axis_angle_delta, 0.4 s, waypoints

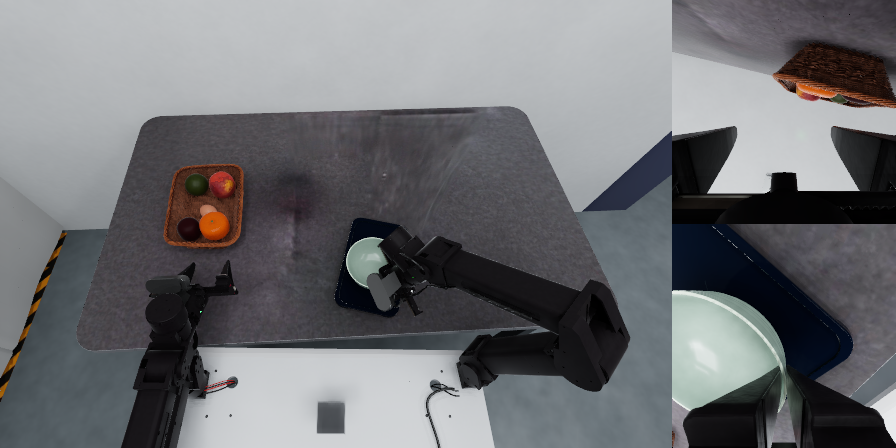R 197 -132 71, 17 22 -96, -89 -38 -24, 4. L 236 281 124, 95 -14 -28, 7 97 -24, 88. Camera -113 14 874, 52 -3 -85, -4 -100 1

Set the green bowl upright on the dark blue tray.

right position: 0.0 0.0 -1.1; rotation: -0.28 0.18 0.94 0.2; gripper: 2.9
